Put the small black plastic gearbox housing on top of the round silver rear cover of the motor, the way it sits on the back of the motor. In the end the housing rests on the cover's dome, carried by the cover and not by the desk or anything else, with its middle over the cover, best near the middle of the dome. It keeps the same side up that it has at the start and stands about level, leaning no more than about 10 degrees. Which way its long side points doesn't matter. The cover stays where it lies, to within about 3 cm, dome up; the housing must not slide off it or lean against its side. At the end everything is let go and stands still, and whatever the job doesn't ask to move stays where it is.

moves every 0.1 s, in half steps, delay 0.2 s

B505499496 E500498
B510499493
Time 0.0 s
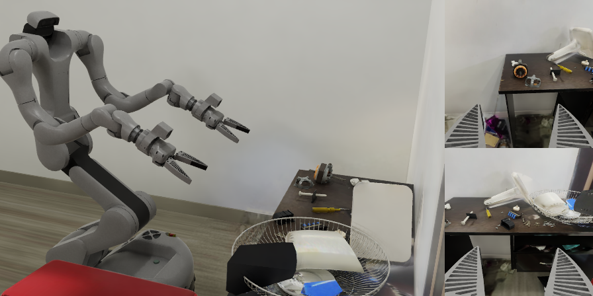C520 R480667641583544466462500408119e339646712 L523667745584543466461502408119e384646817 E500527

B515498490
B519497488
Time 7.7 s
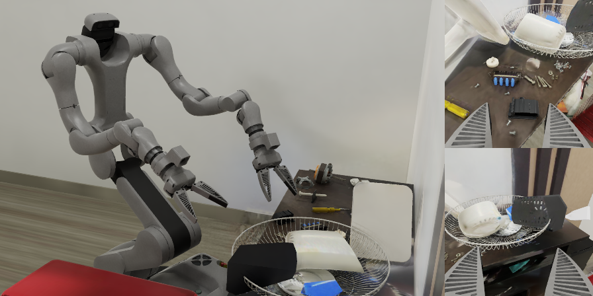C520 R492668570567544440433500426119e383646685 L552686635533568434410501457093e482626759 E500527

L496508493503506503500
L499506496
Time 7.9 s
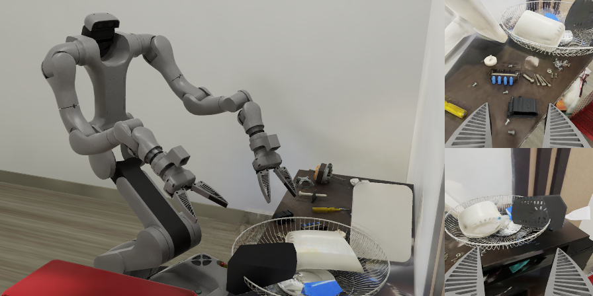C520 R492668570567544440433500426119e383646685 L551687634531569434409501458093e482625758 E500527

hold
hold
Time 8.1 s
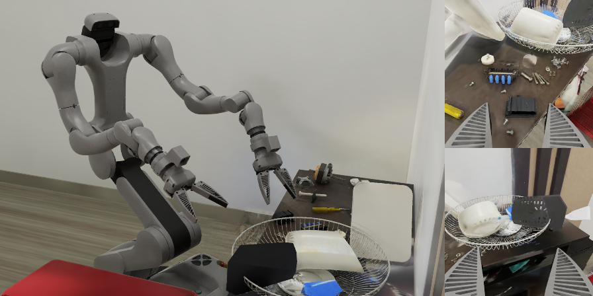C520 R492668570567544440433500426119e383646685 L551688634529570435409500460093e483624758 E500527

hold
hold
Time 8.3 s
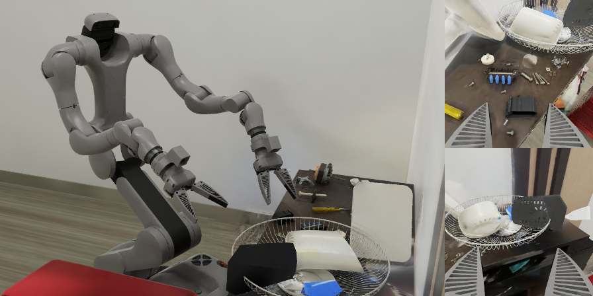C520 R492668570567544440433500426119e383646685 L551688634529570435408500460093e483623757 E500527

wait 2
L499518487
L500532479
L500534479
L501526483
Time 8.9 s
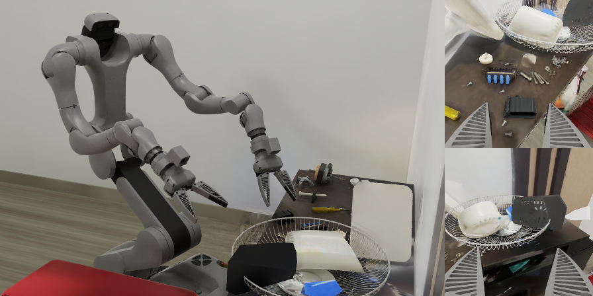C520 R492668570567544440433500426119e383646685 L551691632529570434408500460093e483623756 E500527

L502520487
L505514490501498499500
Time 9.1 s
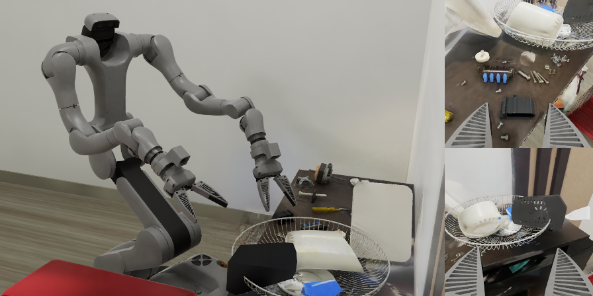C520 R492668570567544440433500426119e383646685 L550694630528570434408500460093e483622754 E500527

L507512493
L506510492
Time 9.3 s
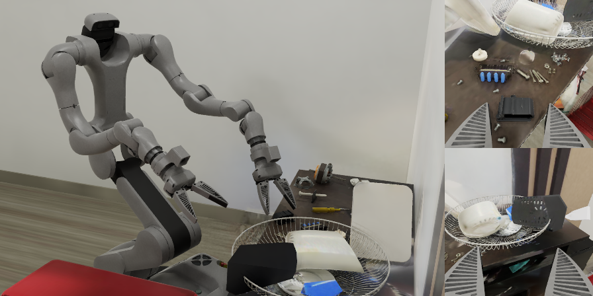C520 R492668570567544440433500426119e383646685 L550696629528570434408500460093e483621753 E500527

L506510495
L506508495
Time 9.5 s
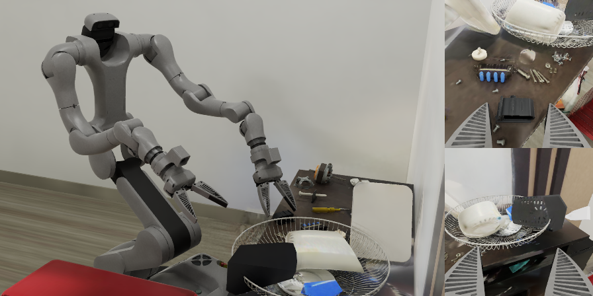C520 R492668570567544440433500426119e383646685 L550697628529570435409500460093e483620752 E500527

L506510495
L506508495
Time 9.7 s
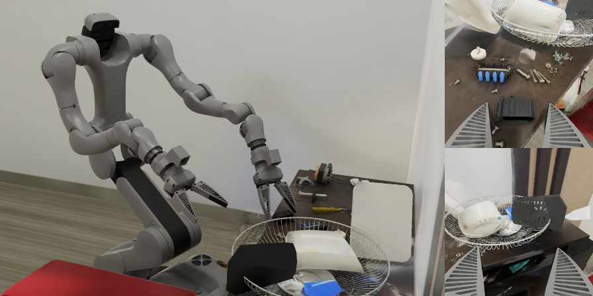C520 R492668570567544440433500426119e383646685 L551698627529570435409500460093e483620751 E500527

L504502499
L504498502
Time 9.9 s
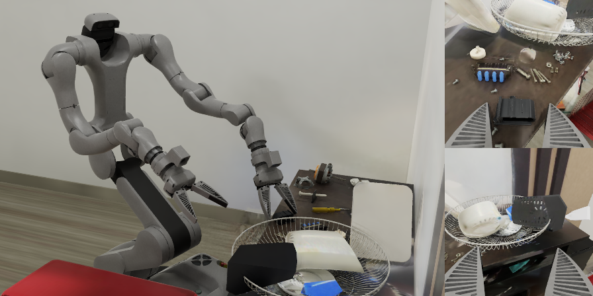C520 R492668570567544440433500426119e383646685 L551699626529570435409500460093e483619750 E500527

L504498502
L506500503
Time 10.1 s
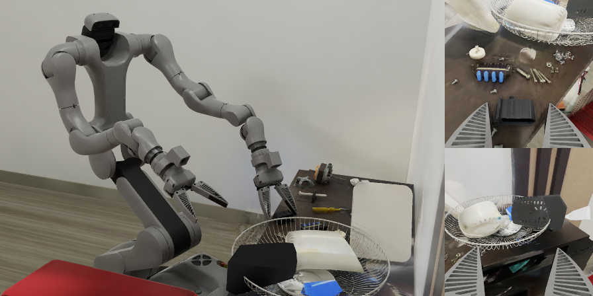C520 R492668570567544440433500426119e383646685 L551700626529570435409500460093e483618749 E500527

L504500504
hold
hold
